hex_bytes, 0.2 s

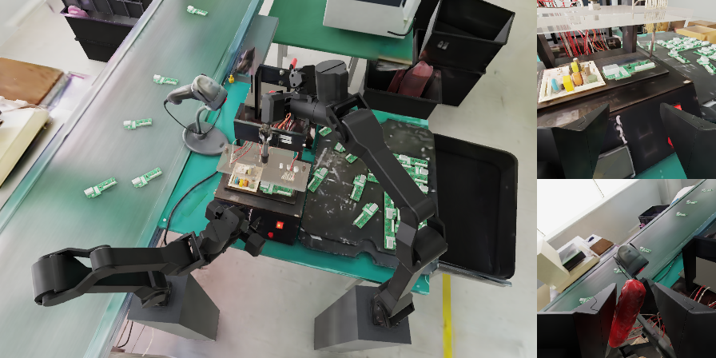R 17 563 542, -72 36 60, 70 41 59, 36. L -33 836 362, 58 37 72, 78 0 -63, 51. Camera 942, 2 87 50, 100 -2 0

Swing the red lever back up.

7EC8618467F17E992E980800800800800800800694
